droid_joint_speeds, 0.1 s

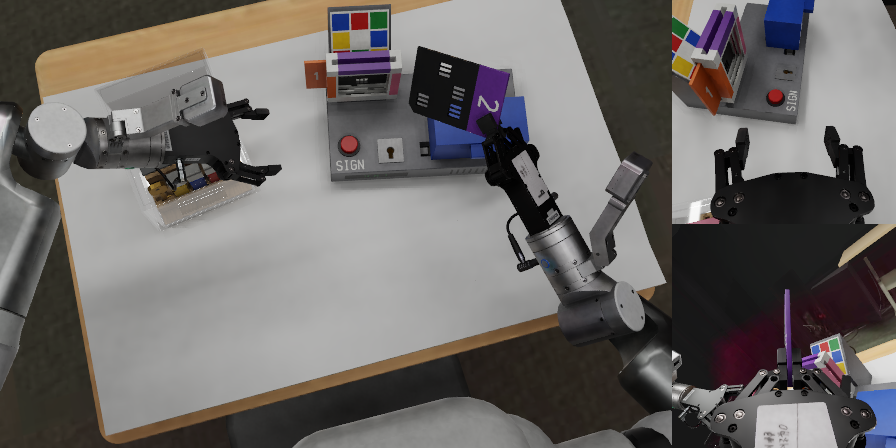R joints -40 44 -4 -128 70 -27 6, 384 -228 237, 94 24 23, 34 -71 -62, 4. L joints -60 40 66 -76 -40 12 -64, 464 29 156, -4 -87 -50, -100 5 0, 68. Camera 116 32 1058, 24 -7 -97, -27 -96 0

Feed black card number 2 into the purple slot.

[0.60, 0.84, 0.23, 0.11, -0.24, 0.92, -0.18, 1.00, 0.00, 0.00, 0.00, 0.00, 0.00, 0.00, 0.00, 0.00]
